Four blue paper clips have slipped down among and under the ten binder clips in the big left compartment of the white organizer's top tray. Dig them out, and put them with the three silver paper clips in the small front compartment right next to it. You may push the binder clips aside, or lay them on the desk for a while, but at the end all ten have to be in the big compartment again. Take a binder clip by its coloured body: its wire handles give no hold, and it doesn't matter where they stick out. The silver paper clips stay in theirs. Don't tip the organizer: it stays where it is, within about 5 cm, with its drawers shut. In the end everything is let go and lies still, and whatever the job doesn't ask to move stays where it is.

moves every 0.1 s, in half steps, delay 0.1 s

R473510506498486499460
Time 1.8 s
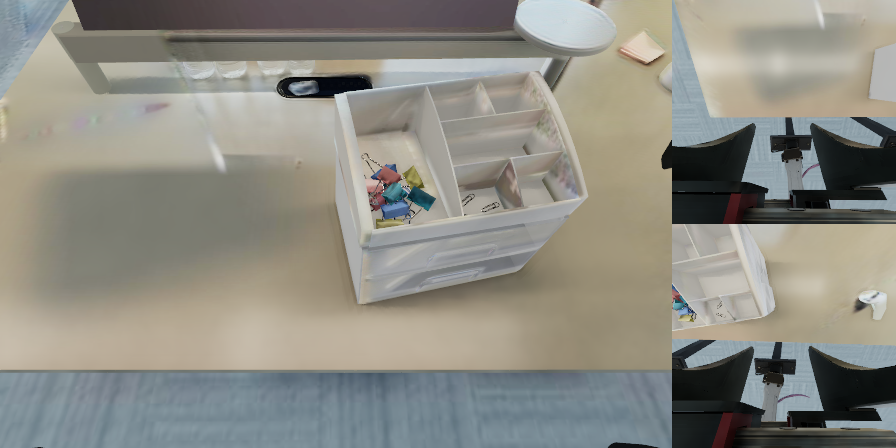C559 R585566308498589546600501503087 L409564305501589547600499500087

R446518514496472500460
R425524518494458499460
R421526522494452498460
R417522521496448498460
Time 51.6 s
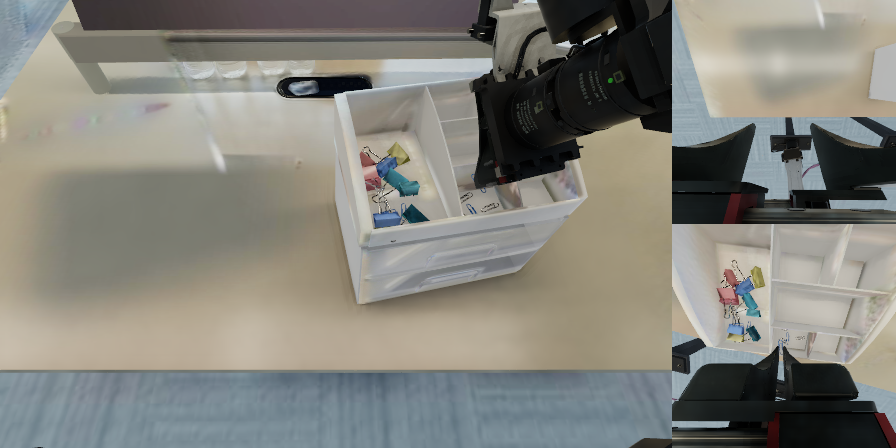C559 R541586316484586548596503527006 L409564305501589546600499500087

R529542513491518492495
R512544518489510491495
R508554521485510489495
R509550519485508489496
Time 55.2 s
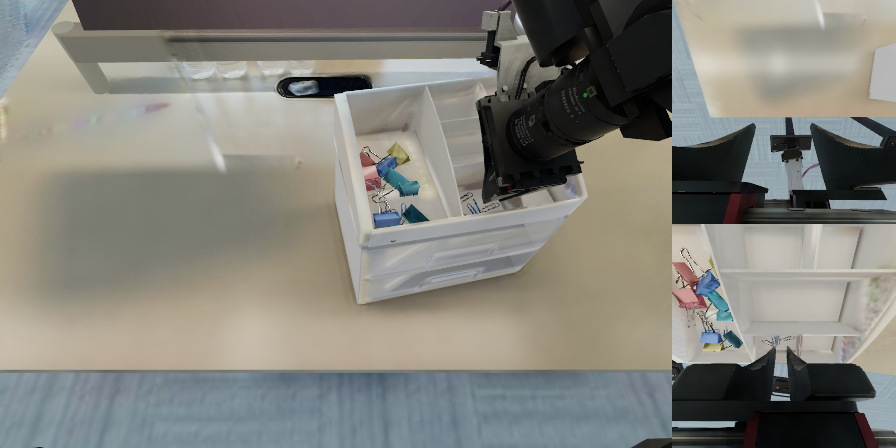C559 R545590317493590542598500517017 L409564305501589546600499500087

R411484490488496502484
R425500492487498499495
R425518502486502498500
R420532509485504495500
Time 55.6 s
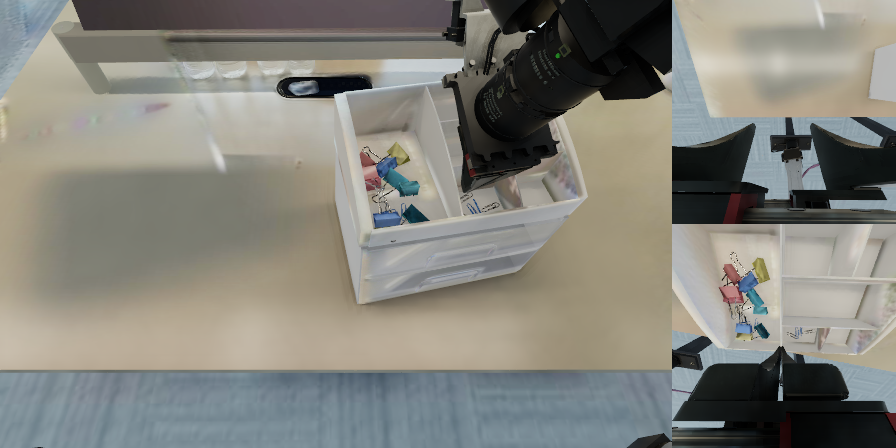C559 R534584315490592538598502520000 L409564305501589546600499500087

R419542511485502495500
R428552510483502495500
R442548512485504494500
R450546511487502494500
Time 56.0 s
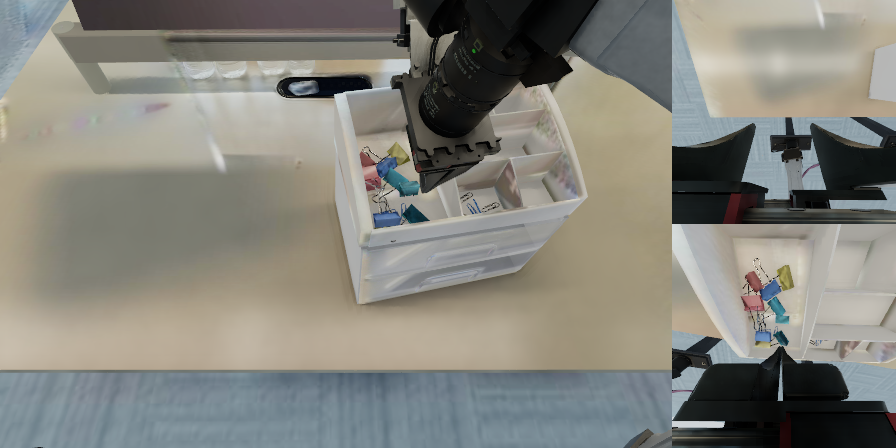C559 R523587317491594532598503519000 L409564305501589546600499500087

R457546508489502495500
R463542504492500494500
R471536503492500494500
R476536500492498494500
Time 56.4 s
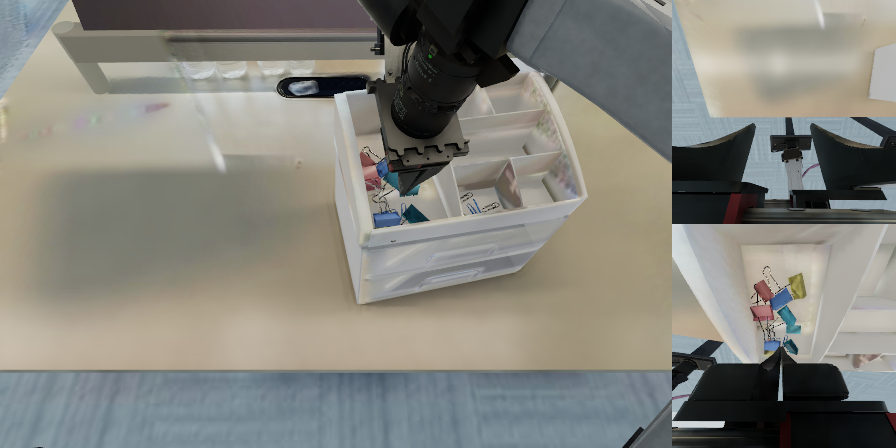C559 R518591318493595529599502517000 L409564305501589546600499500087

R482538501490498493500
R485542500491498492500
R486540498491498492500
R491536496492498492500
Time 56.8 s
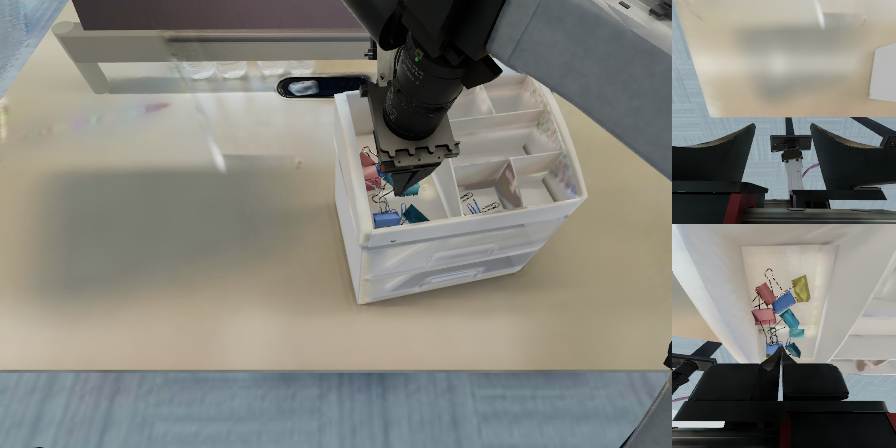C559 R517593319494596527599502516000 L409564305501589546600499500087

R496532494492498492500
R496530494493498495500
R496530494493498495500
R496530494493498495500
R496530494493498495500
R494530493493498495500
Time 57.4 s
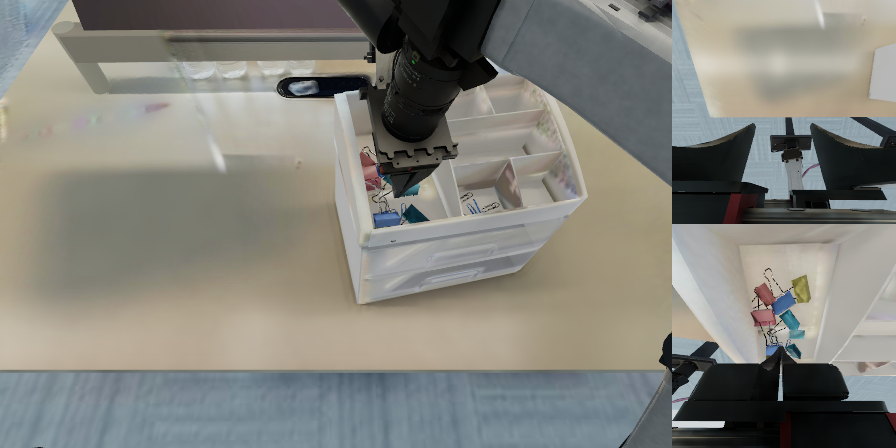C559 R517593319494596527599501516000 L409564305501589546600499500087

R496528494493498495500
R495524496495498496500
R494518498495498496500
R496512498
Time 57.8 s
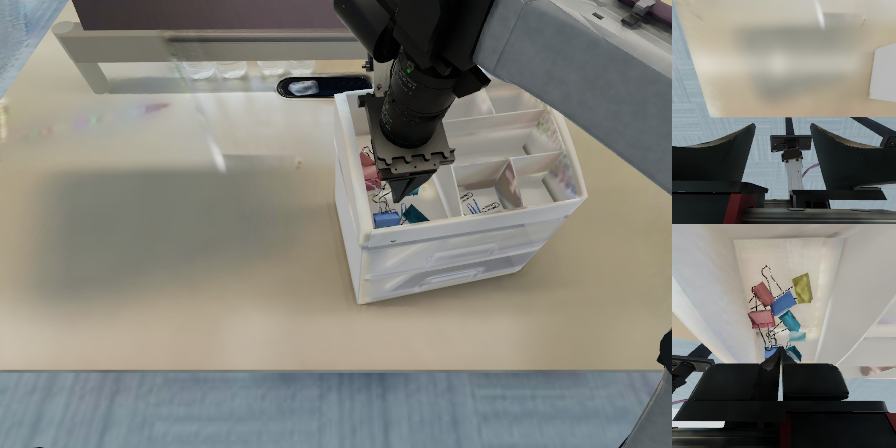C559 R517596319496597525599500516000 L409564305501589546600499500087

R498504499
hold
R501494498
R500494500
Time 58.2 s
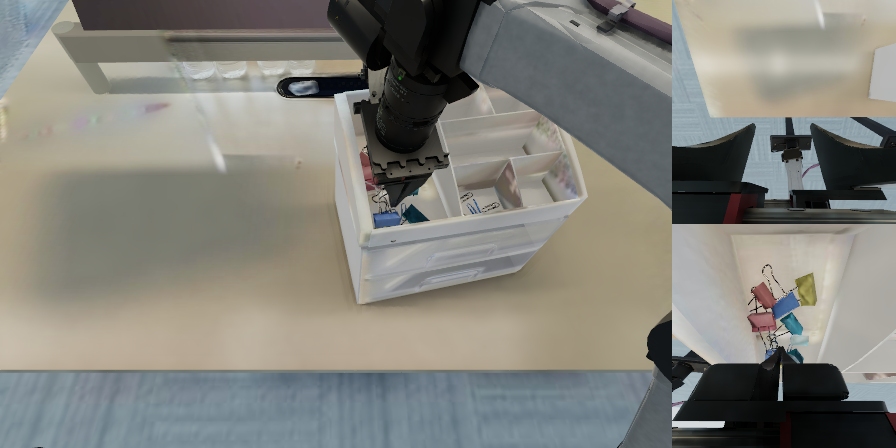C559 R517598318497597523599499517000 L409564305501589546600499500087

R500496500
R499494502
R499494502
R499494502
R499494502
R499494502
R497504503500500500500
R495514502497500497500
R495520502
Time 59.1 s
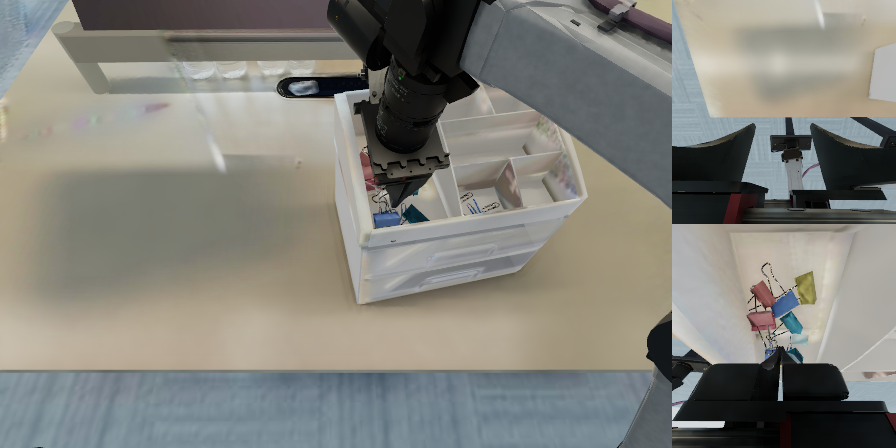C559 R517598318497597523599499517000 L409564305501589546600499500087

R497524503
R499518513
R501514522501502498500
R500512530503502499500
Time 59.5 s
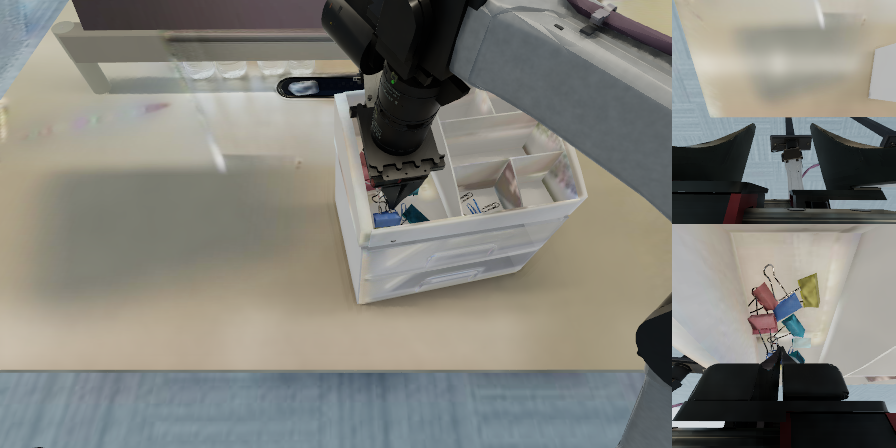C559 R516599319498597522598498517000 L409564305501589546600499500087

R504510532504502500500
R501508533
R502508536506500501500
R509476526513500506500
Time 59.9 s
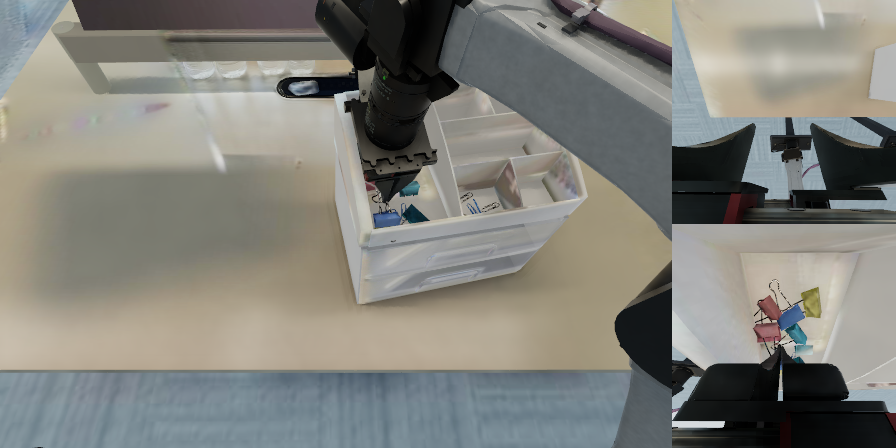C559 R514599322498597524599498517000 L409564305501589546600499500087

R516442513518502510500
R521436502516516513516
R523430497518528519516
R523436488517542521513
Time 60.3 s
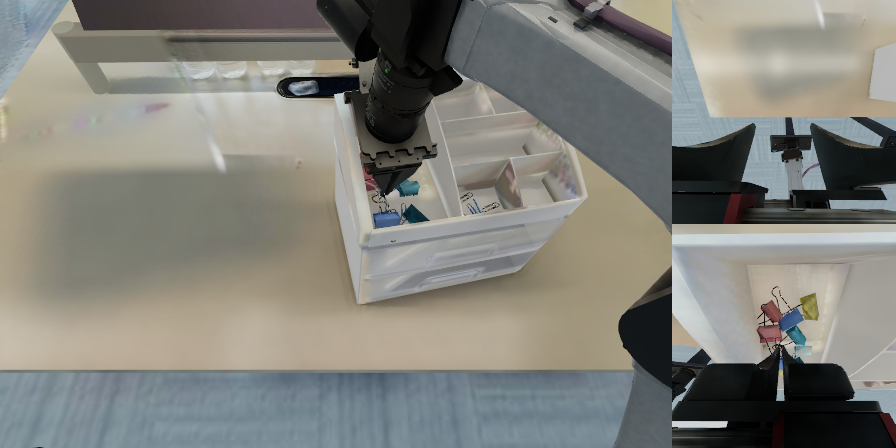C559 R514596323495596529599500515010 L409564305501589546600499500087

R522454479511550520500
R521472476507550518500
R517478477505548518500
R512492483502536510500
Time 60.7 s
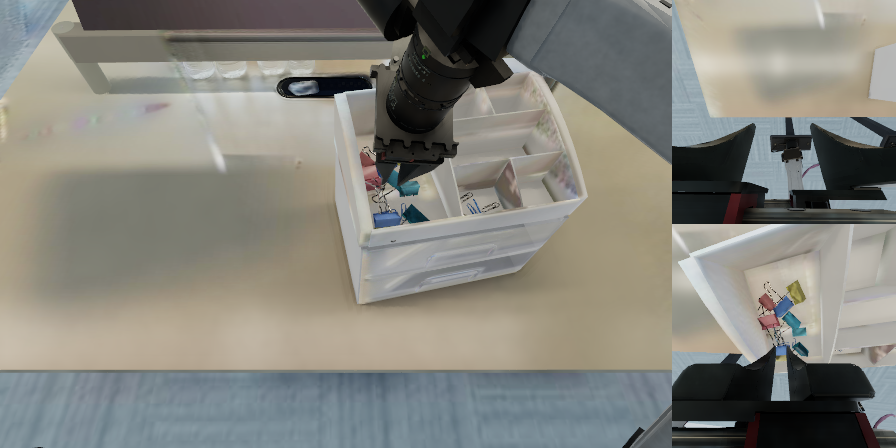C559 R516589320494593536599509494016 L409564305501589546600499500087

R509500493500524504500
R507512499497512501500
R505518498496506498500
R505524498495504496500
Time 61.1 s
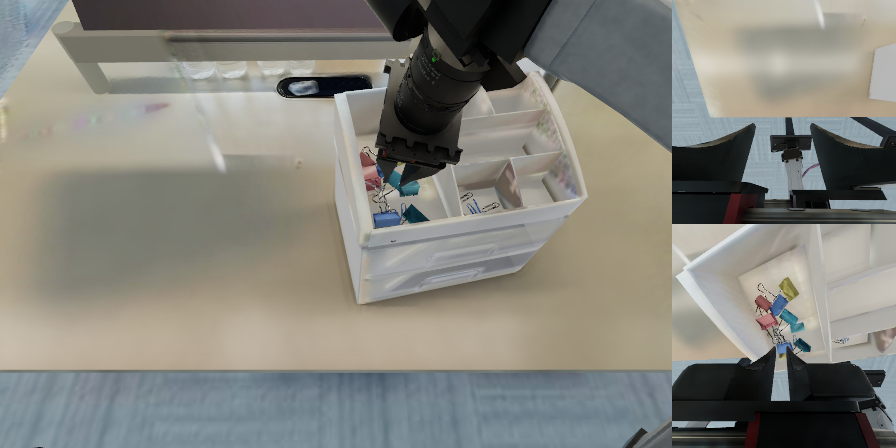C559 R517588320495592538598512483016 L409564305501589546600499500087

R504530500493504495500
R504532500493502495500
R504532500493502495500
R504528500493502495500
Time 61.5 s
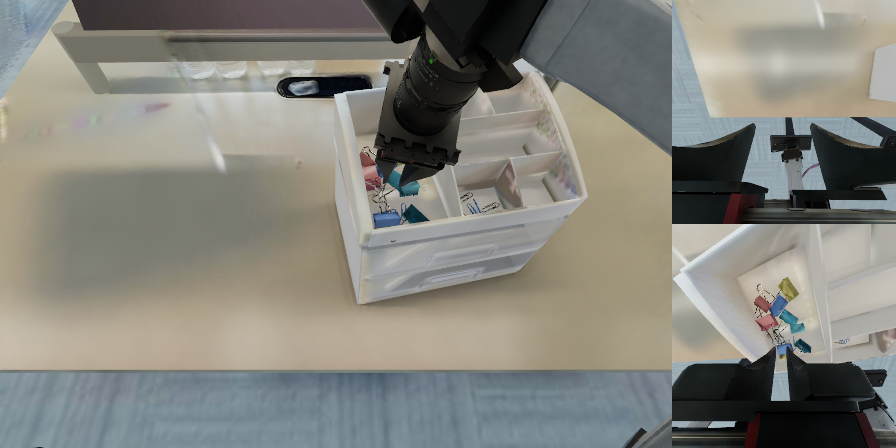C559 R517588320496593538598512482016 L409564305501589546600499500087

R504526500495502496500
R504524500495502496500
R505522498
R505522498
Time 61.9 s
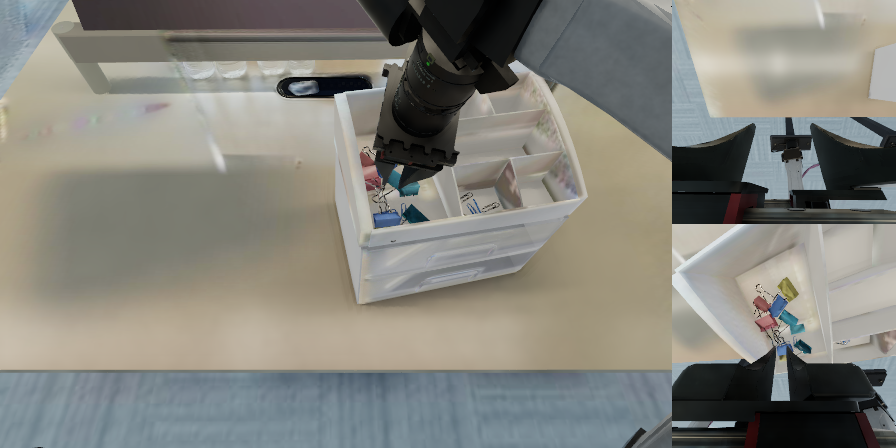C559 R517589320496593537598511482016 L409564305501589546600499500087

R503518499
R503512499
R502506501
hold
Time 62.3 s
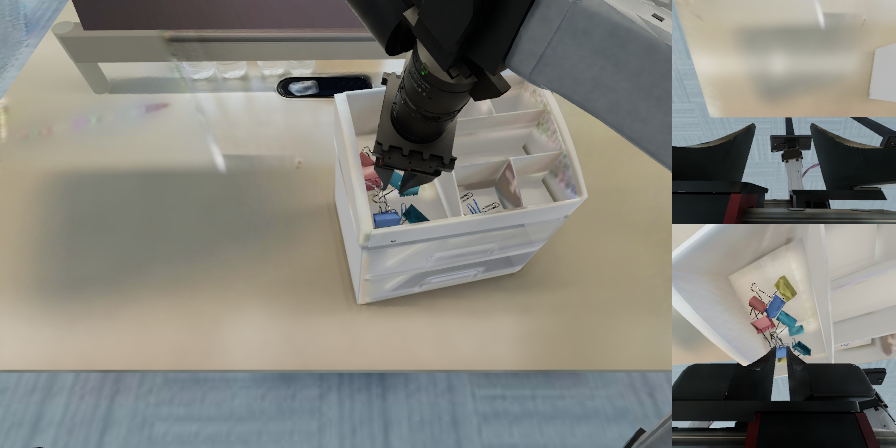C559 R517592320498593535598510481016 L409564305501589546600499500087

hold
hold
R499504497495490496484
R499508493490482493484
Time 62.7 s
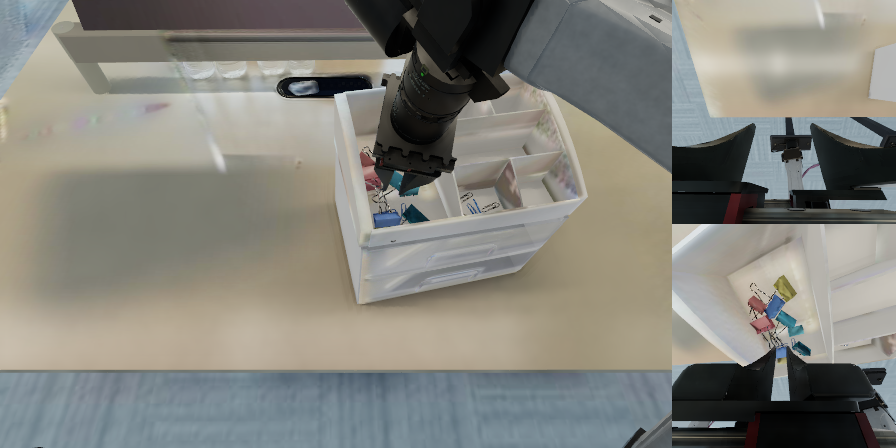C559 R517592320498594535598509481011 L409564305501589546600499500087

R498510488487474490495
R494500489489470491500
R491488492493474497500
R487490494497480501500
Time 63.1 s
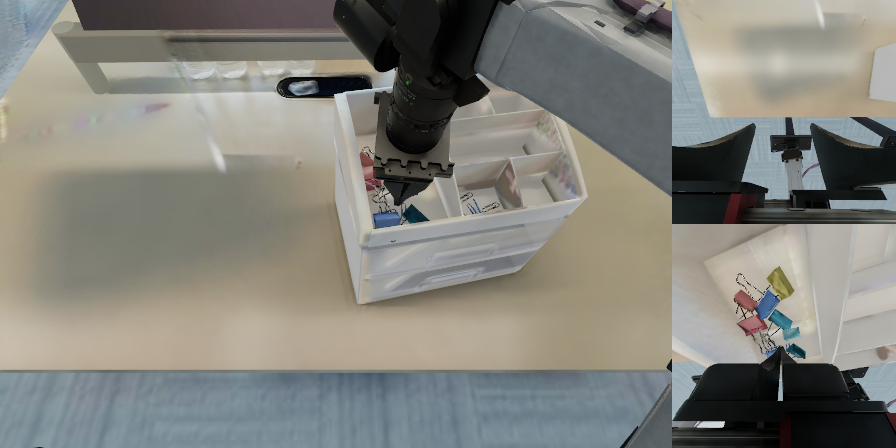C559 R519596318504596527599499489000 L409564305501589546600499500087

R485494494497486503500
R488498493497490503500
R488504493495492502500
R488502493496494505500
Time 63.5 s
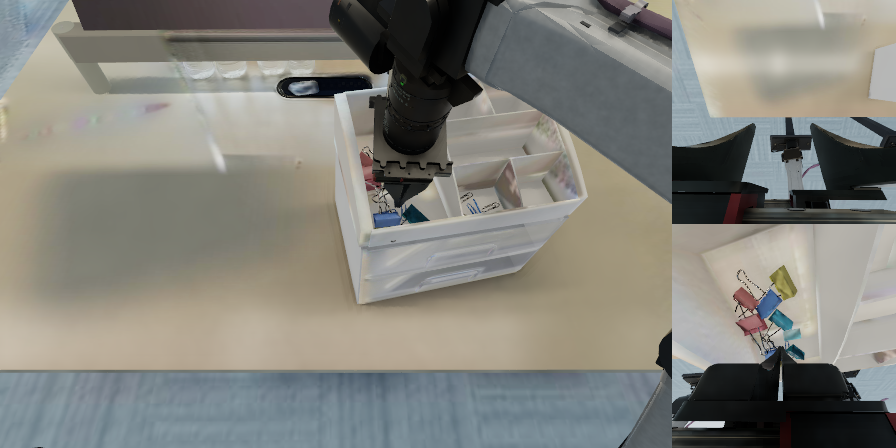C559 R519597318504597526600498493000 L409564305501589546600499500087

R488500493496494505500
R488498493496494505500
R490496493497494503500
R490496493497494503500
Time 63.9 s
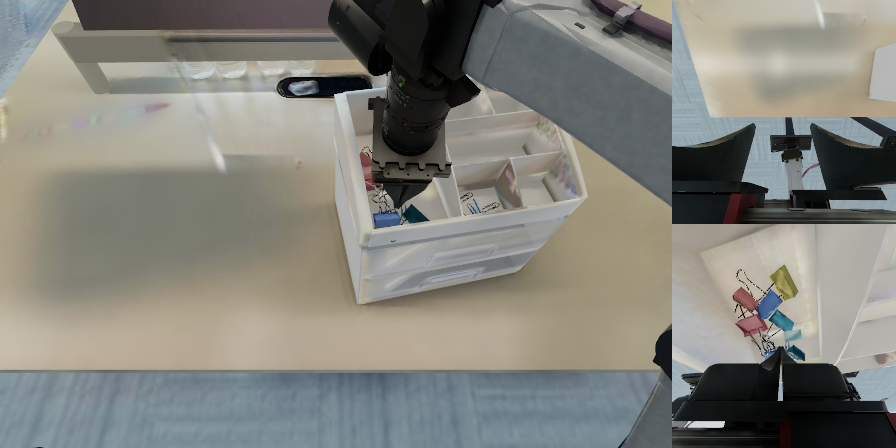C559 R518598318504597525600497493000 L409564305501589546600499500087

R490494493498494506500
R490492493498494504500
R493492495
R496492498
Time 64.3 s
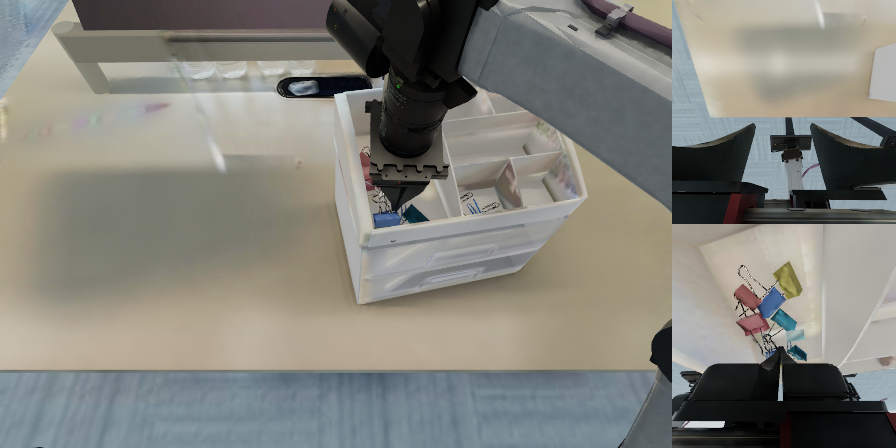C559 R518598317503597524600498495000 L409564305501589546600499500087

R497492503
R499494502
R499496502
hold
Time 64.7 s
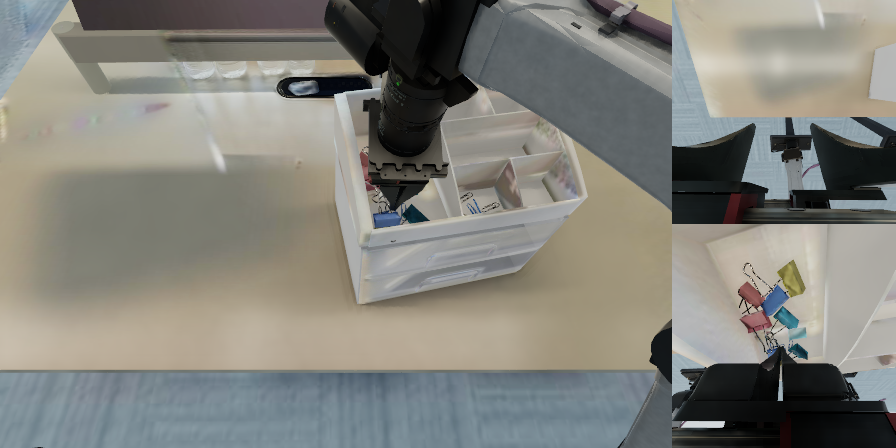C559 R517597317502597524600499496000 L409564305501589546600499500087

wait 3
R502512501498500499500
R502524501495500496500
R502528501495500496500
R502532501493500495500
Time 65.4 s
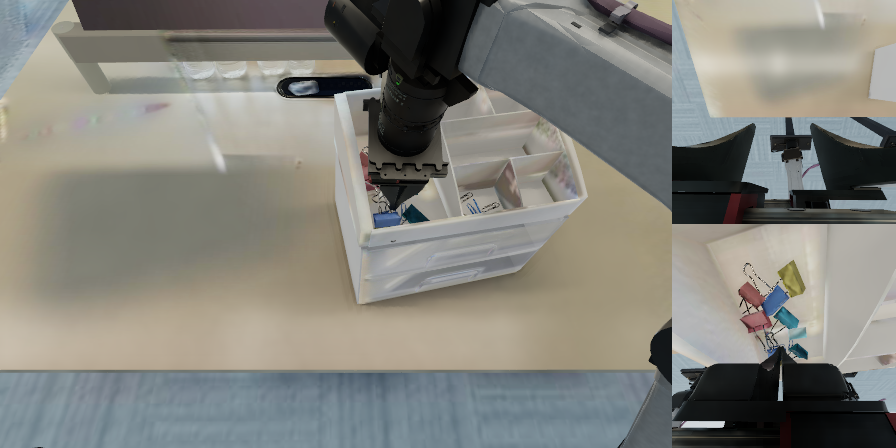C559 R517598317502597524600499496000 L409564305501589546600499500087

R501524503497500497500
R502520505
R503516512
R503516519499502497500
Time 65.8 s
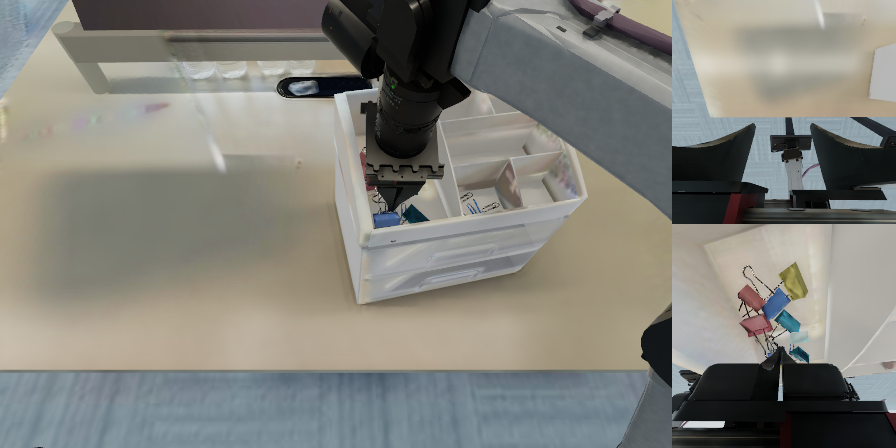C559 R517599318503597523600498497000 L409564305501589546600499500087

R504516526
R504516526
R505516528
R507516529
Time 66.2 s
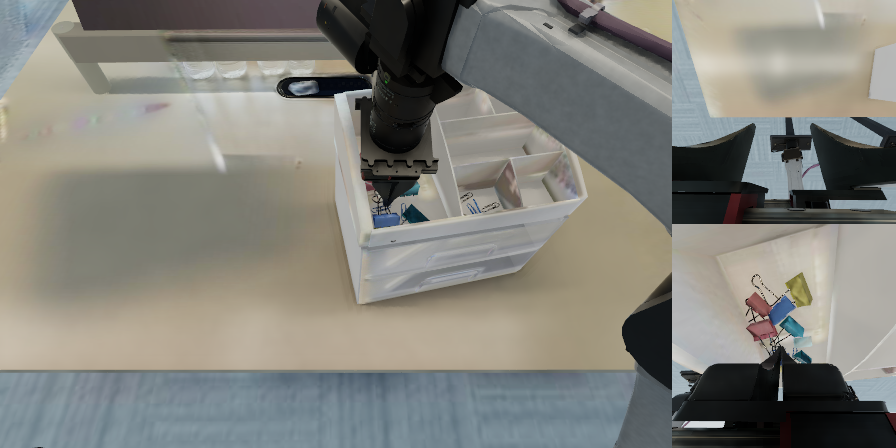C559 R515599320502597524600499498000 L409564305501589546600499500087

R509516530
R511516529497504497500
R515482520506504502500
R518448508514504508500
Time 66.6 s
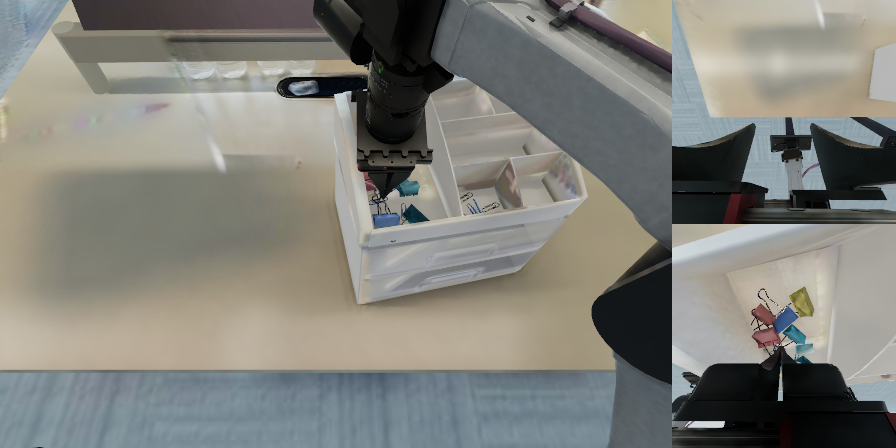C559 R514599323502597524600498498000 L409564305501589546600499500087

R521436496514514513516
R523424488516522518516
R523426477515530520513
R522446470510532517500
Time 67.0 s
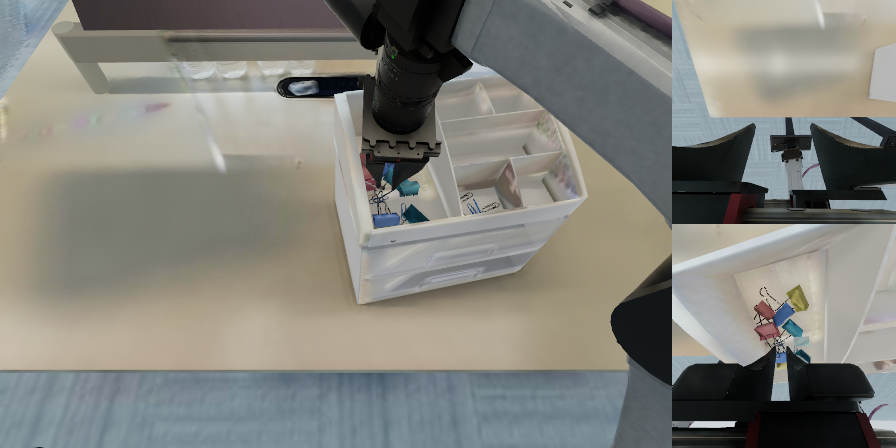C559 R515593322499596528600503494016 L409564305501589546600499500087

R517470477505528513500
R509496489499520506500
R506510496497512501500
R505514498498508499500
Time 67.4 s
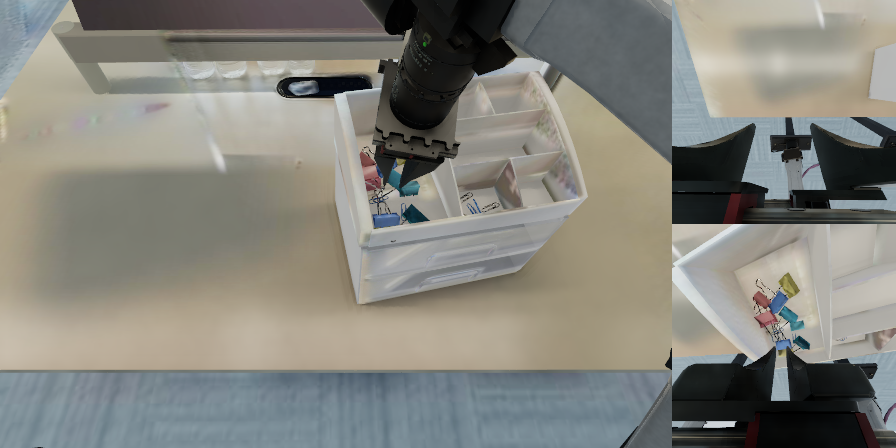C559 R516588319497595531598509484016 L409564305501589546600499500087

R506520501496506498500
R506524502494506498500
R506528502493506495500
R503530503493506495500
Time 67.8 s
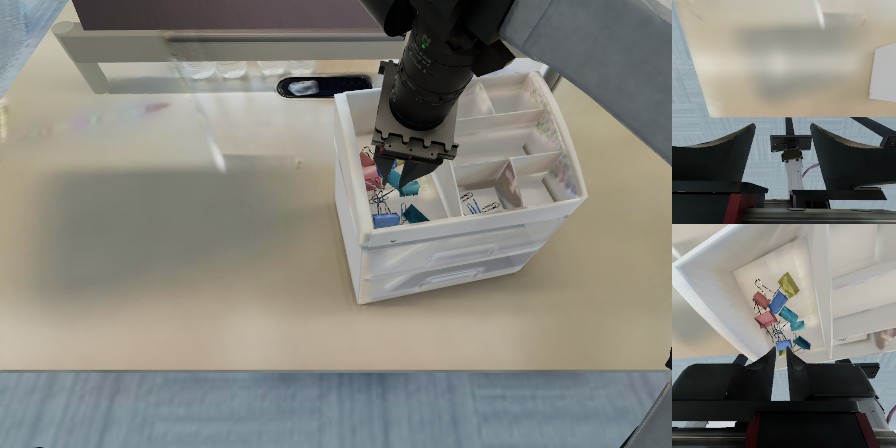C559 R516589319497595531598509483016 L409564305501589546600499500087

R505528504495506496500
R507520503496506498500
R508516501496506498500
R506516501496504498500
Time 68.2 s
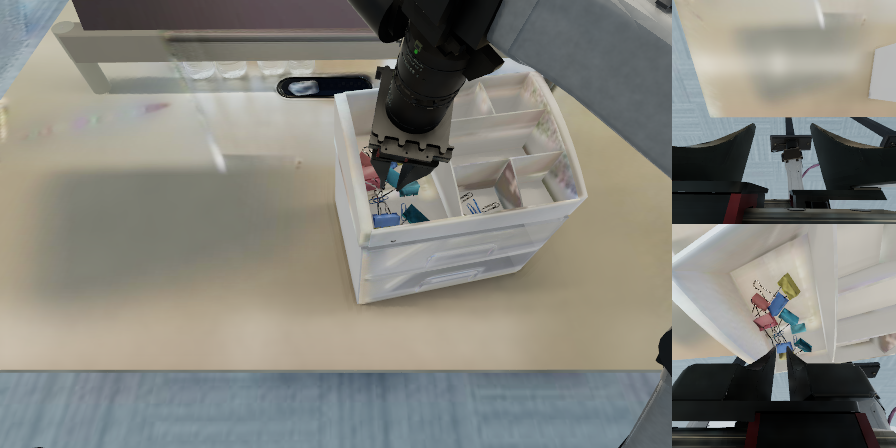C559 R516590320498596530598508483016 L409564305501589546600499500087

R506516501
R506516501496504498500
R504514500
R504508500
R504504502
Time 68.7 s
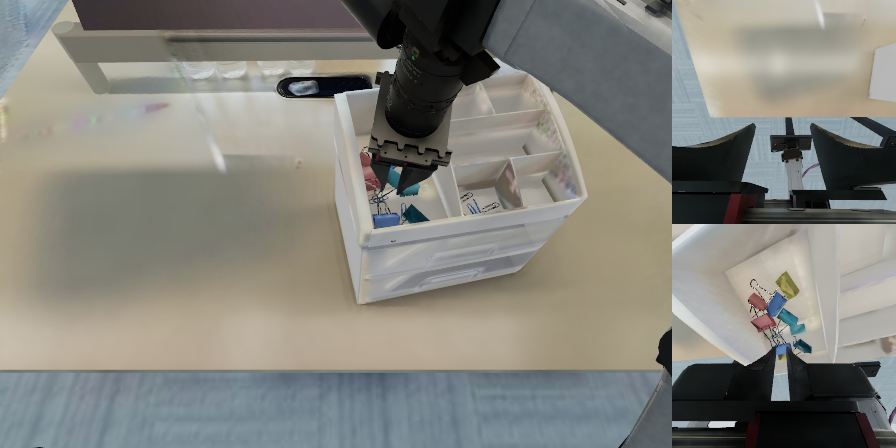C559 R516592319499596528598507482016 L409564305501589546600499500087

hold
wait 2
R506498502497516501505
R506498502495530502505
R506496502494544504500
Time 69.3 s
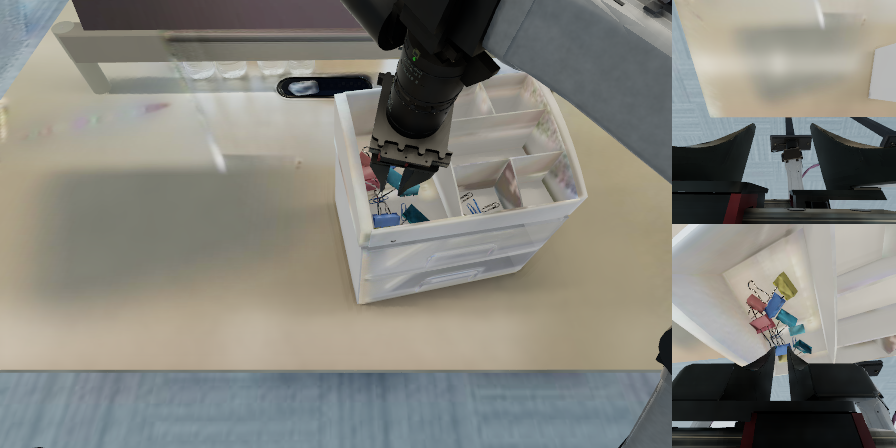C559 R516592320499596528598507480018 L409564305501589546600499500087

R501488507497552507500
R500482511500554509500
R499480513502556510500
R497484512500556509500
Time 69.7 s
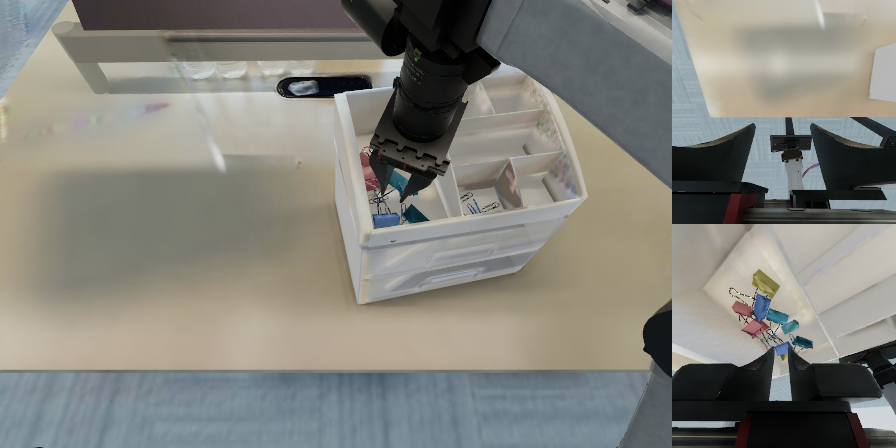C559 R518594318504598521591505458021 L409564305501589546600499500087

R498484510501556507500
R498484510500556509500
R498480510502558510500
R501470507506558511500
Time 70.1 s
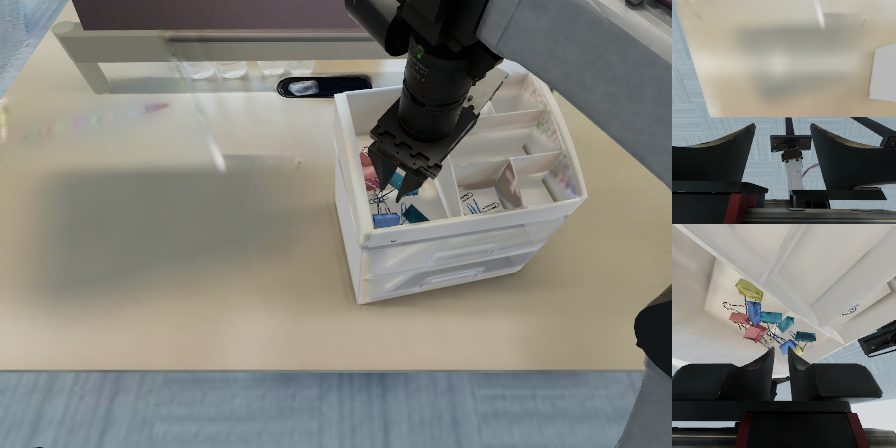C559 R518593318507598517573506432021 L409564305501589546600499500087

R500460504509558515500
R499462502507556514500
R501460498507554514500
R501470498506538511500
